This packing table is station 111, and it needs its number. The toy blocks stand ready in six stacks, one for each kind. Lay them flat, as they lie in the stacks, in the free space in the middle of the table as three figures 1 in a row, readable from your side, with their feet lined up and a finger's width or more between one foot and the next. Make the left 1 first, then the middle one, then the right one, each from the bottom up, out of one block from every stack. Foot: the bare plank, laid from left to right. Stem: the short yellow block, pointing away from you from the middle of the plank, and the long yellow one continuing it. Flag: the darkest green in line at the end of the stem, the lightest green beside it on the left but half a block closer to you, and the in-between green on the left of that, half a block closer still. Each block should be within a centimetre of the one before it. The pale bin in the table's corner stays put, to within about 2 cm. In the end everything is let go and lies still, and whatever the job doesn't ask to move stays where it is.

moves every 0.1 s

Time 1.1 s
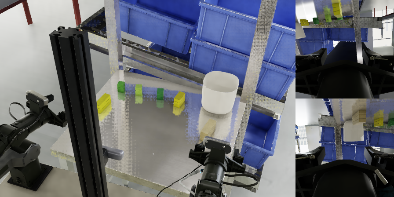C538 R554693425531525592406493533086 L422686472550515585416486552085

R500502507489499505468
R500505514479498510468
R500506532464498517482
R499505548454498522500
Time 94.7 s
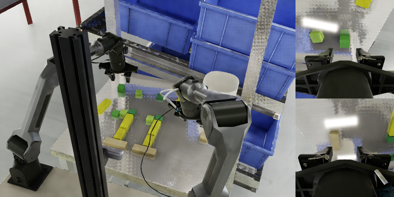C538 R538700462520591537415498552053 L468709541506596528402500521054

R512511507492502501500 L501519500
R530525516484501506500 L501525501
R544536522478501510500 L501527501
R540534519481499511500 L501519501
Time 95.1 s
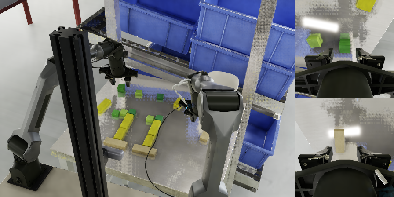C538 R547706468516596524416501554053 L468714540506596529402500521054

R527526512487498511500 L501513501
R511512504494498508500 L501508501
R501503500497499505500 L500507500
R497497497 L500507500
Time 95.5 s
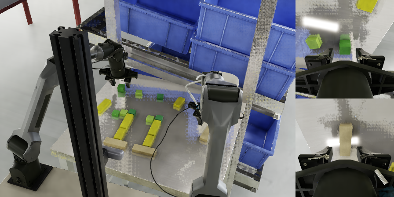C538 R554714472507599513415499552053 L468716541507595529402500521054

R496496496 L500508500
R496496496 L500506500
R496496496 L500505500
R497496497 L500502500499500501461
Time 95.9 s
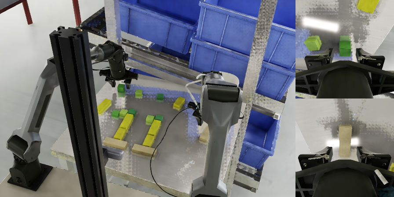C538 R554714471506599512415499553053 L468718541507595529402500522047

R498496498 L500501500499500501461
R499496499 L500500500500500500475
R499498500 L500498500500500500490
L500498500500500500490
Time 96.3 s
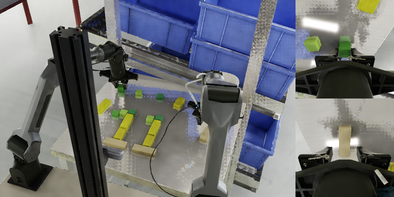C538 R553713471506599512415498553053 L468718541506596529402500521026

L500498500500500500490
hold
hold
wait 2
R500510501501500500500 L501486500502500499490
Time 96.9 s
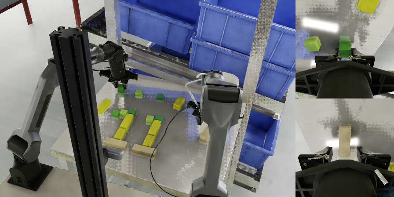C538 R553713471506599512415498553053 L468718541506596528402500521026

R499520502501499500500 L501474500504500497490
R499527502 L503467495505505497490
R500530501 L506464489505511498490
R500522501 L513476471502527501490
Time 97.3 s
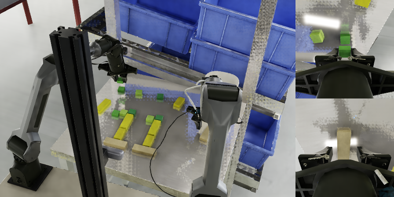C538 R553720471505599513415497552053 L468708540510594533404500528026

R501513501 L520488456499540505490
R501507501 L528498445498550506490
R501505501 L531502442498553505490
R501505500 L530504442499554504490
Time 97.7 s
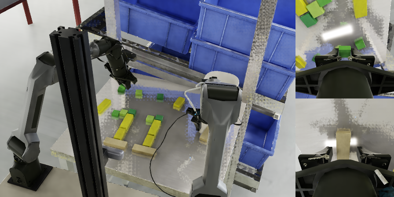C538 R553721471505599514415497552053 L474706524518596522431496572026

R502505500 L530505443500554502490
R501504500 L530506443501554500490
R501503500 L531506442501554498490
R501501500499500499462 L531506442502554497490
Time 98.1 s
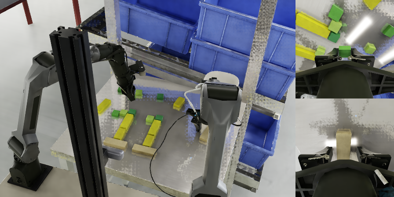C538 R553722471506599513415498552046 L481707506526596509485494599026

R500501500499500499462 L531506441502554495490
R500500500499500500476 L525511452500542496490
R500499500500500500487 L519517463498530497490
R500499500500500500487 L512524477495515500490
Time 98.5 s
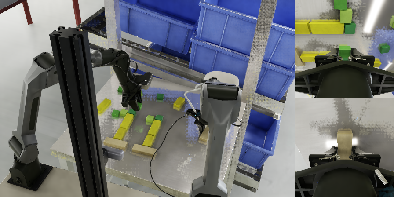C538 R553722471506599513415498553028 L487708494530595499530492595026

R500500500500500500487 L508532485493506502490
L506535489492502503490
L505534490492500503490
L508528490493499501490
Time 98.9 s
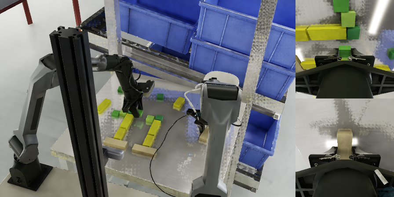C538 R553722471506599513415498553028 L487716493526596495534496594026

L512522489494499498490
L512515489495499498490
L509511489496499498490
L506510489495500499490
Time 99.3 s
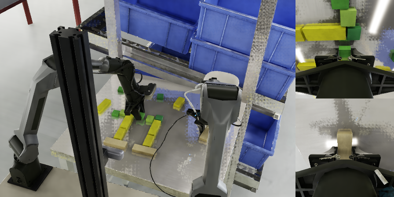C538 R553722471506599513415498553028 L489719493527596495533496594026

L505509490495499499490
L504509489495499499490
L504508490495499499490
L503507491496500500490
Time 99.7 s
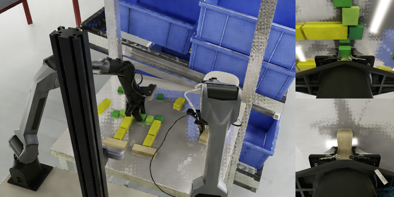C538 R553722471506599513415498553028 L490720492528596493532498595026

L501505494
L500503496
L499501498
hold
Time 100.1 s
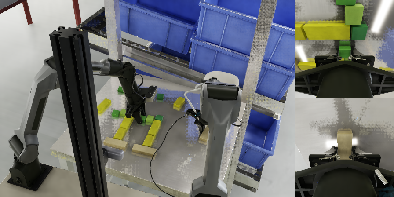C538 R553722471506599513415498553028 L490721490528596491533499594026

hold
hold
R500487500503500500490 L500499500500500500517
R500474501507500499490 L500499500500500500517
R496467497508494499490 L500481500503500497511
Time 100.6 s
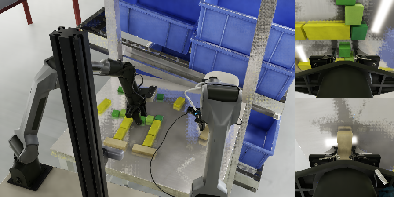C538 R553718471507598517415497552028 L490721490528596491533499594041

R492465492508488498490 L500463500505500493500
R481474481504472497490 L497451502507494492500
R470483474501460496490 L494448505507488492500
R464491469500451495490 L484460510504471496512
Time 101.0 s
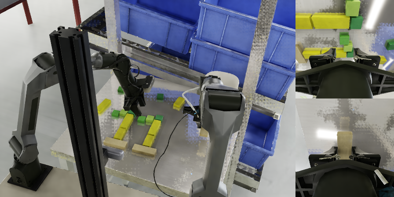C538 R548710465504597522403498524028 L489708490535594498525492596045

R462496468499448495490 L476471515501458499512
R462499468500446495490 L471482519499448499507
R462499469501446495490 L470488521499445498500
R462500469503445495490 L470491523501445496500
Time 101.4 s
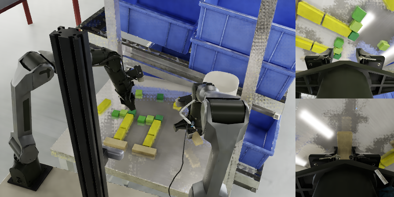C538 R537709454496598521407504464028 L480702493529595514472495596054

R461500470504445496490 L470492524502446494500
R461501470505444496490 L470491524503446492500
R461501470506444496490 L470491524504447490500
R469508477502456498490 L477492522505459490500
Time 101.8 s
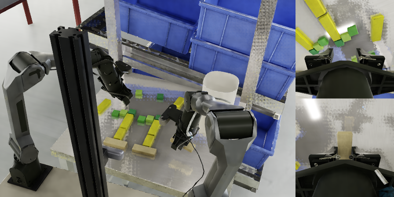C538 R525708444488597520447510416028 L470701497521594528422499563054

R476514484498468499490 L484493520506471492500
R485523492493483500490 L492494517506485495500
R490530495489493500490 L496495515506493498500
R493533497487498499490 L499495513506498499500
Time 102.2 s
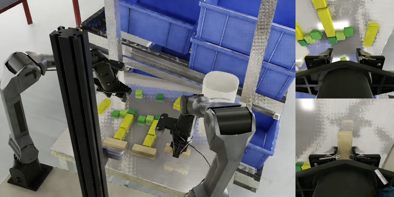C538 R522714441487599511466506406028 L467701499519593533411502546054

R494531498488500500490 L499496513506500500500
R495523500492501500490 L500496512505500500500
R495518500495501501490 L500496512505500500500
R496512500497501502490 L500496510504500500500
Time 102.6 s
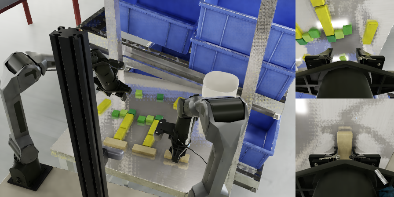C538 R521720441488599504467500406028 L467700500519592535411501546054

R496508499498501502490 L501497507503500500500
R496506497498501501490 L501498505
R496506496497501501490 L501499503
R497506496497502501490 L501499502
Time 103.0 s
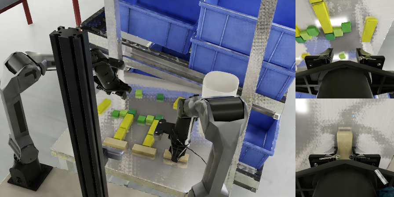C538 R521720442487599505467500406028 L467699502519591537411500546054

R497506496497502501490
R497505496497502501490
R498504497
R499502498
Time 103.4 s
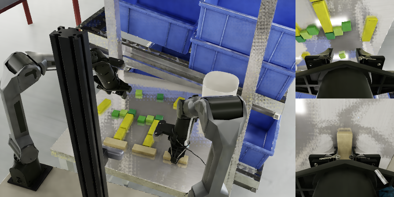C538 R520722441487599503466498406028 L467699502519591537411500546054

hold
hold
hold
R500500499500500500514
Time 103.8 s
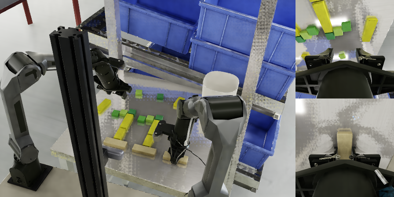C538 R520722441487599503465498406030 L467699502519591537411500546054

R500499500500500500514
R500483500507500502510
R500468501514499503500
R500460511516505503500
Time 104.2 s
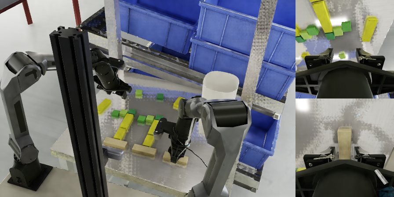C538 R520718440485599508465502406041 L467699502519591537411500546054

R501459521514510503500
R505469545506526502513
R508476567500539502513
R511486581498549502506
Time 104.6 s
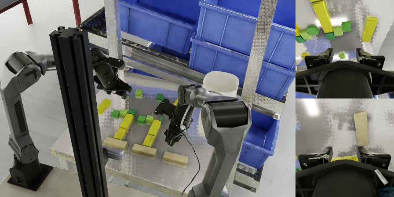C538 R521708455487597519439508421053 L467699502519591537411500546054

R512494584497552501500
R514495584501553501500
R515493584504554501500
R516489585509554502500
